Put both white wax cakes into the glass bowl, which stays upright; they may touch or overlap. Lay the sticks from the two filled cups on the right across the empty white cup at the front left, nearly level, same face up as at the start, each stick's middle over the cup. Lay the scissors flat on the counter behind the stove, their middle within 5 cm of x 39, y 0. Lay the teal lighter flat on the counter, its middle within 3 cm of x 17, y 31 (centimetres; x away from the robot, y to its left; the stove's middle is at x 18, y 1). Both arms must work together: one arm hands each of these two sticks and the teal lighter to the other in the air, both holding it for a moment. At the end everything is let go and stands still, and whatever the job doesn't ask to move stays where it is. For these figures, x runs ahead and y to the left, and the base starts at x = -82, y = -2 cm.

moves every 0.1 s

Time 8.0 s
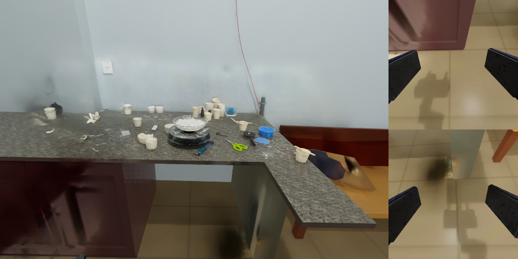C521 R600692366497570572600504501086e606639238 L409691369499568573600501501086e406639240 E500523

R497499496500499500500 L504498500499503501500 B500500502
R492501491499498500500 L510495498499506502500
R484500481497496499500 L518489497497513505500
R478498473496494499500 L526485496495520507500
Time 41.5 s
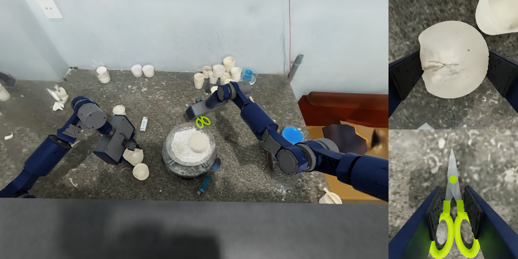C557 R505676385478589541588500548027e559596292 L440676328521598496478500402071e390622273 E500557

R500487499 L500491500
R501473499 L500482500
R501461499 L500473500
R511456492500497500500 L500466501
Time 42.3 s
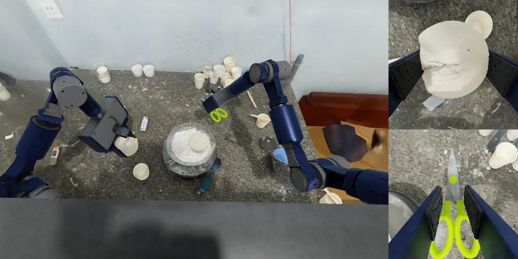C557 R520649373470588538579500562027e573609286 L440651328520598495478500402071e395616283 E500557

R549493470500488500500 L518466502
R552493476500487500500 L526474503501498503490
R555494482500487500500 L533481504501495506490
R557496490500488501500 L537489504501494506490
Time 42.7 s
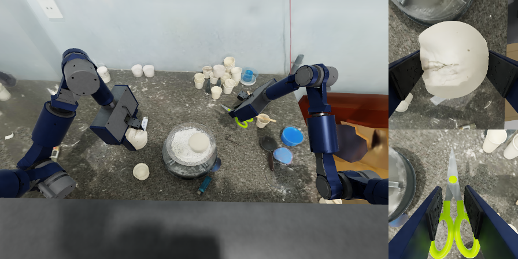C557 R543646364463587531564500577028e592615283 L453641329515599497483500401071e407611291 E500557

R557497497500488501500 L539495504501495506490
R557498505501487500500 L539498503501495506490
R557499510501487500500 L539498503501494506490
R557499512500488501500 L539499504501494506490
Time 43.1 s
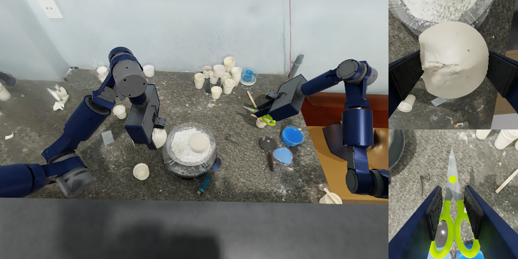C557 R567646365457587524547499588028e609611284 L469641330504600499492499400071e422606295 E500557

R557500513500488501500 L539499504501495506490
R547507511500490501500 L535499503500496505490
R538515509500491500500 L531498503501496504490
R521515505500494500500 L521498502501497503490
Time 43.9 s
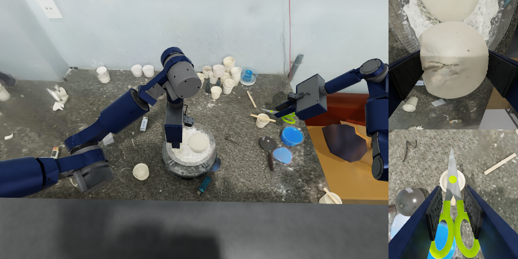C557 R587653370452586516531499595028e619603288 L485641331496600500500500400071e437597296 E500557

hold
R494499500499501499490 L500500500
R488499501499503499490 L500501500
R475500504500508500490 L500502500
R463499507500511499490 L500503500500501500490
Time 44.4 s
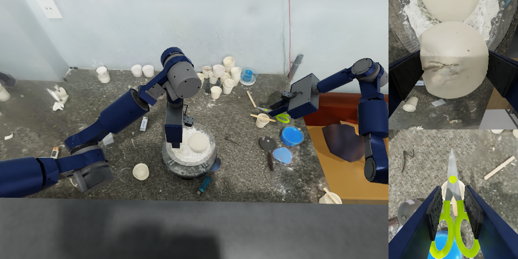C557 R582652371454587519537500593027e616605288 L485641331496600500500500400071e437597296 E500557

R452500506499513499490 L500505500
R446501507499515499490 L501505501
R445501508500515499490 L500505501500501499490
R445501508500516499490 L500505500
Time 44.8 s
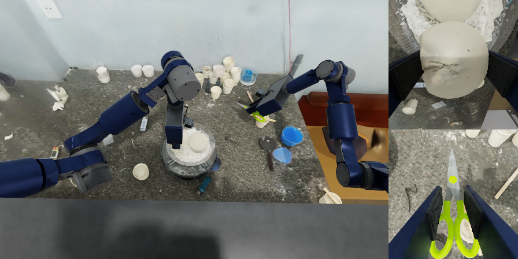C557 R557653375462588528560500580027e599610288 L485643332496600500499500400071e437598296 E500557

R445503508500515499490 L500506500e503505494
R445505509500514499490 L500506500e504504494
R445508509500513500490 L500505499
R445510509500511500490 L500505500
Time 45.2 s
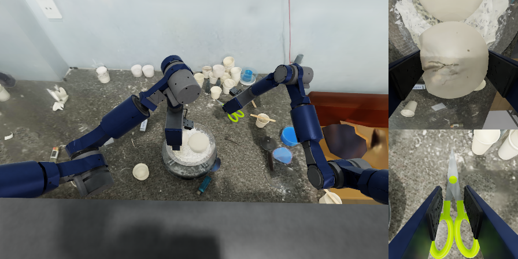C557 R533657379470588535576500565027e581610288 L485645332497600500499500400071e437600294 E500557

R446512509500510500490 L500506500
R447513510500510500490 L500505500
R453512508500509500490 L500504500
R458510507500507500490 L500504500
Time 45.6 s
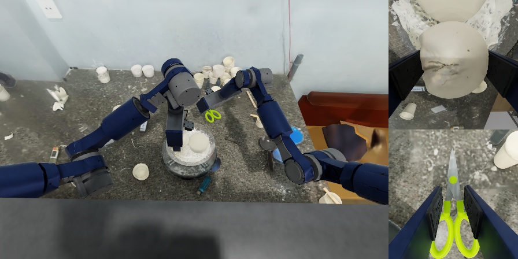C557 R512663384475589539585500553027e565603290 L486647332497600500499500400071e437601294 E500557

R471507505500505500490 L500503500
R483504503 L500502500e504502496
R493502502 Le505502496
hold
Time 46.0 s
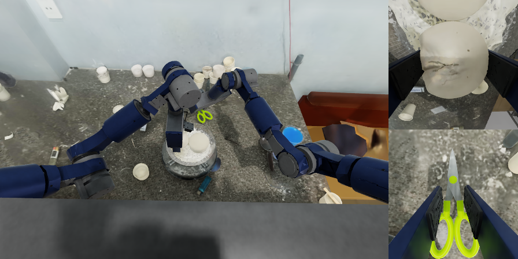C557 R506665385477589540587500550027e560598291 L485649332497600500499500400071e437602293 E500557

hold
hold
R500501500500501500490 L500500500500501500516
R499504500 L500500500500501500516
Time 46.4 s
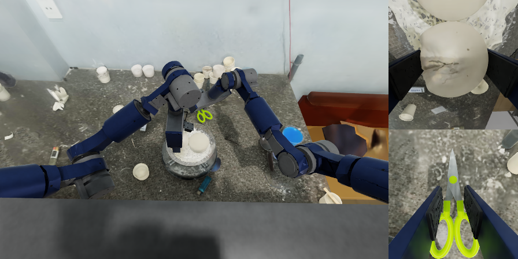C557 R506665385477589540587500549027e560598291 L485649332497600500499500400080e438601293 E500557

R499507500 L500489500500500500511
R500509499 L500478500
R500509500 L500465498
R499509500 L499455495
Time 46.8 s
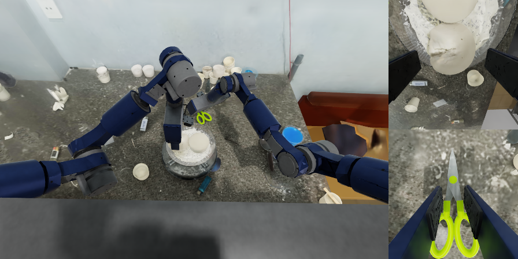C557 R506669385477589540587500549027e559598291 L485638331496600500498500400086e439599294 E500557

R499510500501501500490 L498462490500500492500
R499510500 L496472485500500483500
R500510500 L493482481500500478500
R500510500 L494488480500500475500
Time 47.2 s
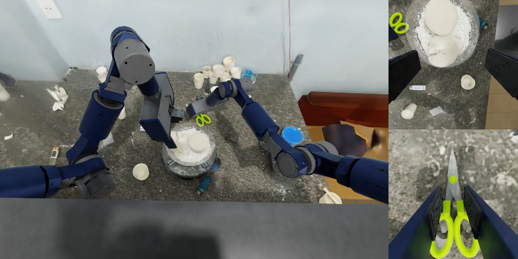C557 R505673385477588541588500548027e559598291 L484625325524597500498501400086e436604291 E500557

R500508500 L494492481499499477500
R499507500 L495494483499500480500
R499505500 L497496488500500486500
R500502500 L498498493500500492500
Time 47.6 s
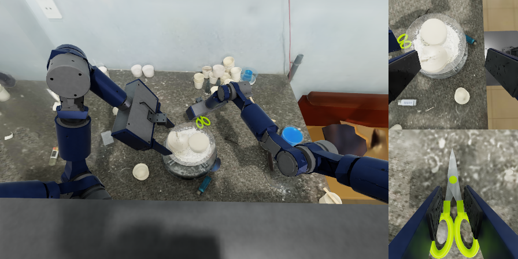C557 R505676385477588541588500548027e559597292 L482623318548588500498500400086e432613283 E500557

L499499497500500497500
hold
hold
hold
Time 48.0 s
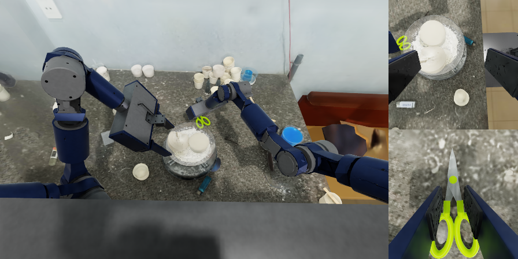C557 R505676385477588541588500548027e559597292 L482623318549587499498500400086e431614282 E500557

R500500500500500500516
R500500500500500500516
R500500500500500500507
hold
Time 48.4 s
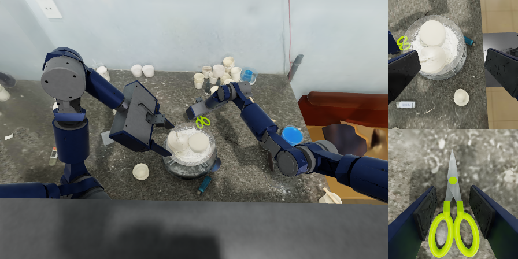C557 R505676385477588541588500548041e559597291 L482623318549587499498500400086e431614282 E500557

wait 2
R500494500
R500487500
R501472499
R503460499
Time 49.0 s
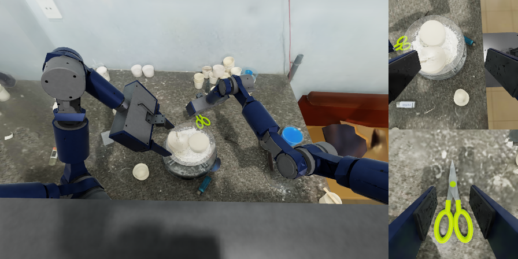C557 R505667385477588541587500549041e560599291 L482623318549587499498500400086e431614282 E500557

R518459497500497500500
R533460494500493500500
R546474492500489501500
R554487491500487501500
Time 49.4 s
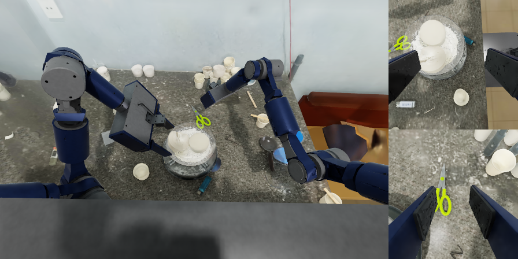C557 R517653383472588539581500558041e568604290 L482623318549587499498500400086e431614282 E500557

R557492490500487500500
R557494490501486500500
R558497491500485501500
R558498491500486501500
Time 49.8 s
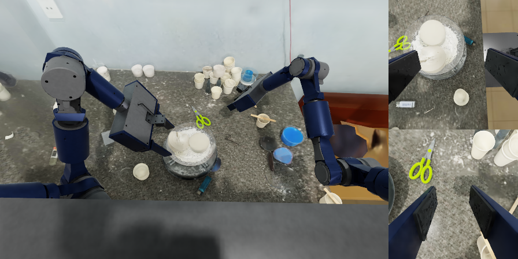C557 R541650378463587532566500575041e588609289 L482623318549587499498500400086e431614282 E500557

R558500491500487501500
R557502490500486500500
R557503491500486500500
R557504491500486501500
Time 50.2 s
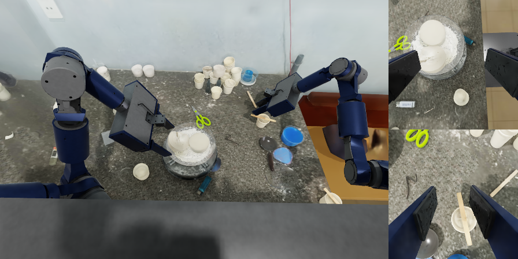C557 R569652373456587522545500589041e607608288 L482623318549587499498500400086e431614282 E500557

R551504491500488501500
R545503493500490500500
R531502496500493500500
R517500498500496501500
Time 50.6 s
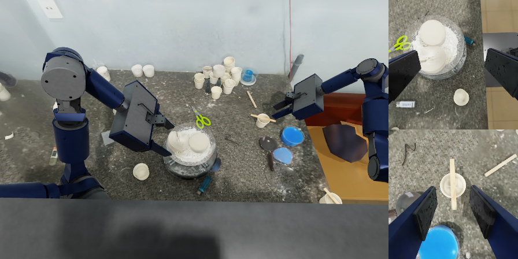C557 R585653370453587517533500594041e617604289 L482623318549587499498500400086e431614282 E500557

R508500499
R502500499
hold
hold
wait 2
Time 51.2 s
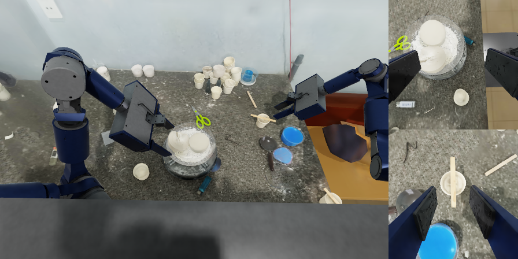C557 R587653370452586516531500595041e618603289 L482623318549587499498500400086e431614282 E500557

R501504500500500500482
R502508500500500500482
R504514499
R505519499
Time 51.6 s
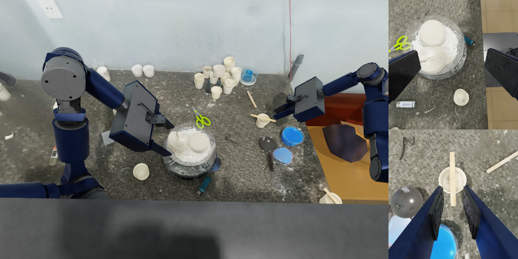C557 R588657370452586516531499595024e618604288 L482623318549587499498500400086e431614282 E500557

R503521499
R502521499
R501519499
R500516500
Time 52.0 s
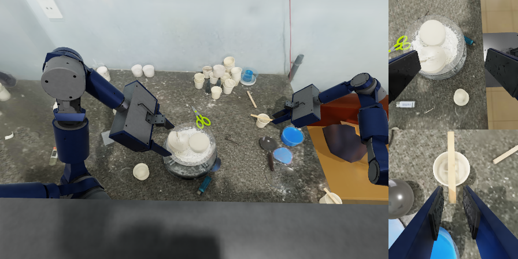C557 R589666370452586516531499595024e618606287 L482623318549587499498500400086e431614282 E500557

R500511500
R500506500
R500503500
hold
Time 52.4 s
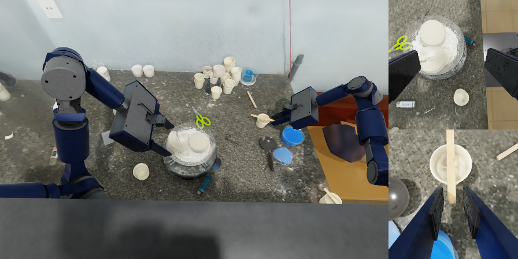C557 R589668370452586516532500595024e617606287 L482623318549587499498500400086e431614282 E500557

hold
hold
R500500500500500499476
R500500500500500499476
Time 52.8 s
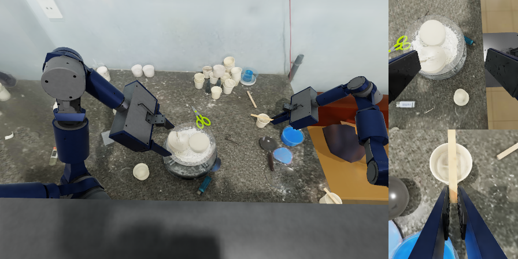C557 R589668370453587516531499595008e617606287 L482623318549587499498500400086e431614282 E500557

R500500499500500500492
R500500500500500500492
R500500500500500500492
R500493500
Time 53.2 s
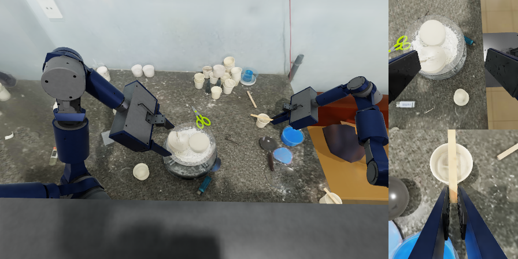C557 R589668369453587516531499595008e618606287 L482623318549587499498500400086e431614282 E500557

R500486500
R500471500
R500458500
R490451494
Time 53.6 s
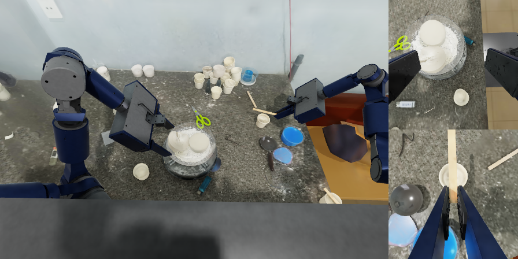C557 R588657369453587516531500595008e619604288 L482623318549587499498500400086e431614282 E500557

R480448488
R466464478500496500492
R455478471500494500492
R451487468500494500492
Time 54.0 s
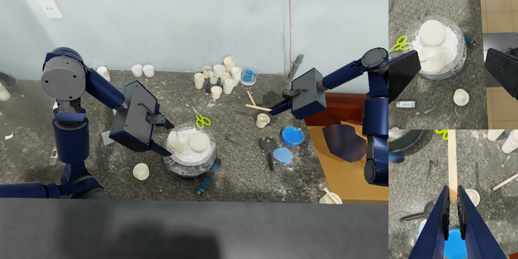C557 R575640361452587514528500596008e616606287 L482623318549587499498500400086e431614282 E500557

R450491468500494500492
R449491467500494500492
R449490468500494500492
R449491468500494500492
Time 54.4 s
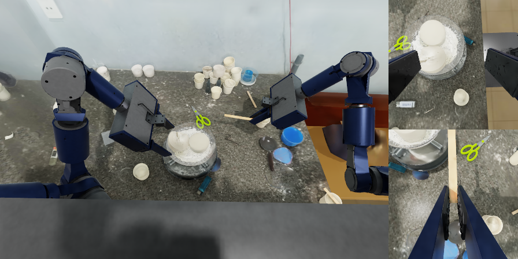C557 R550636345451587509518500598008e605612285 L482623318549587499498500400086e431614282 E500557

R449492467501494500492
R449493467501494500492
R449495467500494500492
R449497467500494500492
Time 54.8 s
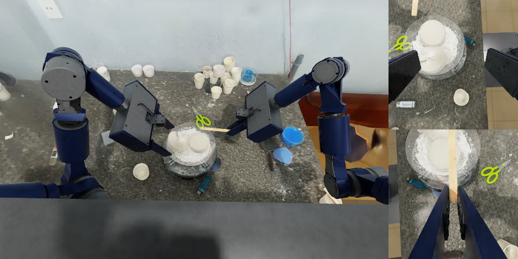C557 R528634331451587506509499600008e593614283 L482623318549587499498500400086e431614282 E500557

R449497468500494500492
R454498471500495500492
R460499474500496500492
R472499482500497501492
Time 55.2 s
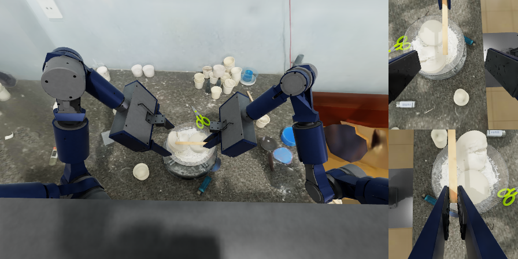C557 R510633320451587502503499600008e582615281 L482623318549587499498500400086e431614282 E500557

R483499490
R493500495
hold
hold
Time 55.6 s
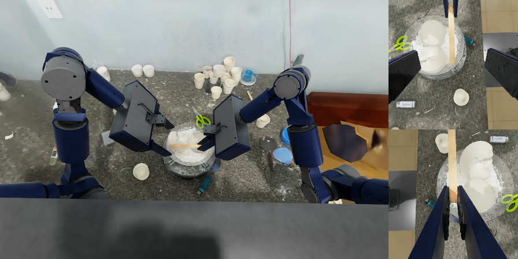C557 R506633318450587502501499600008e579616280 L482623318549587499498500400086e431614282 E500557

hold
L501504500499500499460
L501508500499500499460
L502513500500500500464
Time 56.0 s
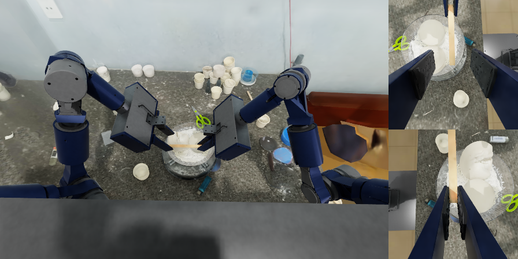C557 R506633318450587502502499600008e579616280 L482625318550587499498500400038e430616280 E500557

L504518501500499500480
L504517500499499500495
L504515499
L503510500
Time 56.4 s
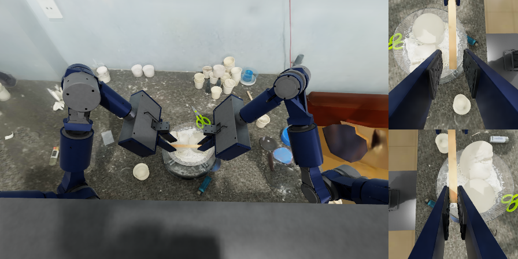C557 R506633318450587502502499600008e580616280 L484632318550587499499499400026e428619277 E500557

L501506500
L500503500
hold
hold
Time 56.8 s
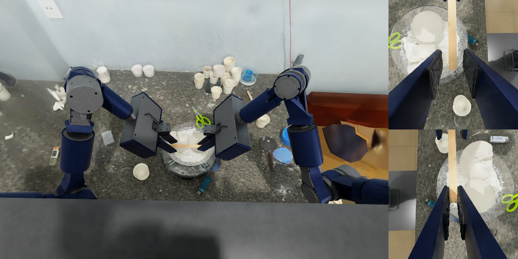C557 R506633318450587502502499600008e580616280 L484633318550587499499499400026e428619276 E500557

hold
L500499500500500500474
L500499500500500500474
L500500500500500500493
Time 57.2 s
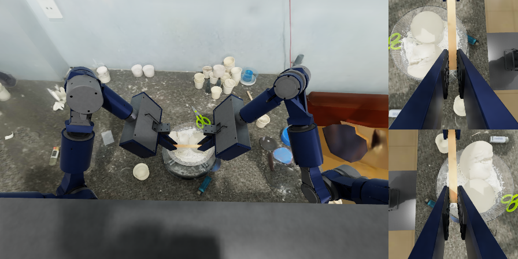C557 R506633318450587502501499600008e580616280 L484633318550587499499499400008e428619276 E500557

L501500500500500500493
L500500500500500500493
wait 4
R500500500500499500516
R500500500500499499516
R500500501500500499509
hold
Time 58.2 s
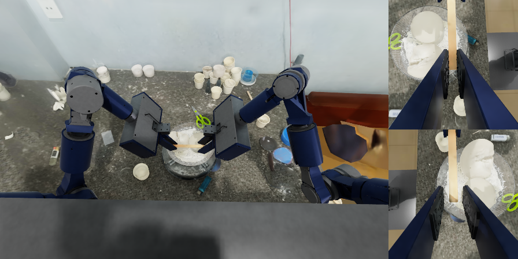C557 R506633318451587501501500600023e580615281 L484633318550587499499500400008e428619276 E500557

hold
hold
R507498500 L497499500
R513496500 L494499500
R529495498 L488499500
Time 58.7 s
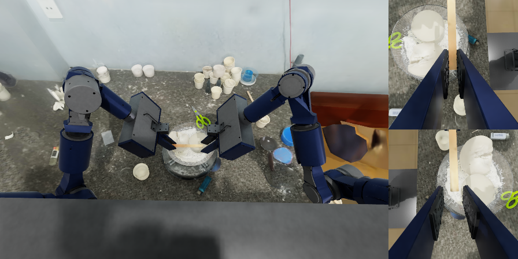C557 R510632318451587501501499600023e582616280 L482633318550586499499499400008e427620276 E500557

R542494495500502500500 L482499499
R552498489500508500500 L477499498
R558502483500513500500 L474500496
R560504479500515500500 L473502494
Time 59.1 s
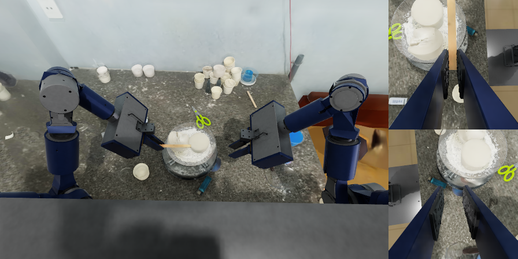C557 R533631312451587509516499599023e596621273 L472633317550586499499499400008e422621276 E500557

R559504478500515500500 L474502493
R559504479500514499500 L474502492
R559504479500514499500 L474503492
R559504478500515500500 L474505492
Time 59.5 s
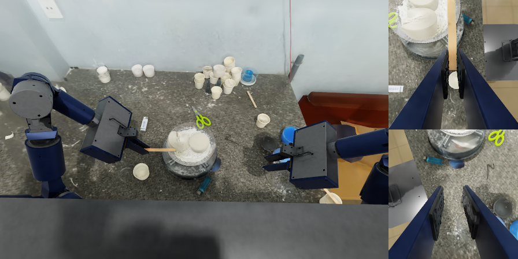C557 R559632303454587520537499593023e611626257 L461634314550586499499499400008e416623273 E500557

R559505478500515500500e541503453 L474505492
R559505478499515500500e537499450 L476508492
R559504478499514499500 L477511492e475507486
R559504478500514499500 L478515493e474508483
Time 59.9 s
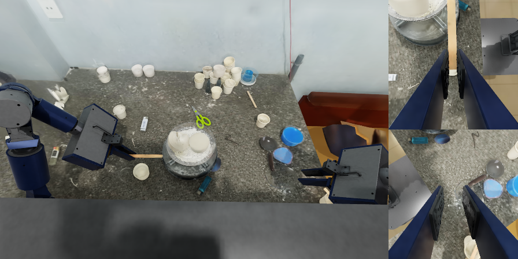C557 R581634294459587528555499583023e623627239 L451637311550587499499499400008e409626269 E500557

R559504477500515500500 L480518494
R557507482493513501500e536450416 L483521495
R532504488496507500500 L491511496
R508498494503503499500 L498502498
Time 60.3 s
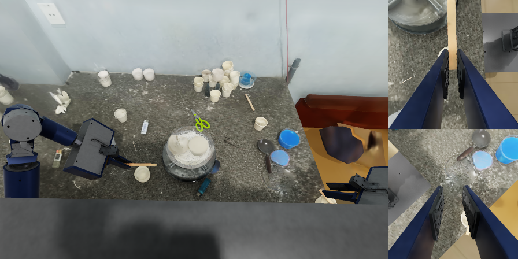C557 R602642289464588532569502573023e630619211 L445651312550587498499499400008e401630260 E500557

R502495495504502499500e499461457
R526501490500507501500e516439446 L493508497
R526501488499506500500 L493508497
R531509484500509499500 L493513497
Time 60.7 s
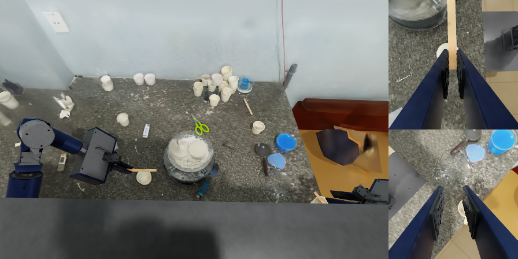C557 R613648285467587537574499567023e632605190 L445659310550586499499499400008e400628250 E500557

R546520482500514500500 L492521498501500500493
R540531484499514500500 L492522497
R528537489500512500500 L494520498
R516528494500508500500 L496514498
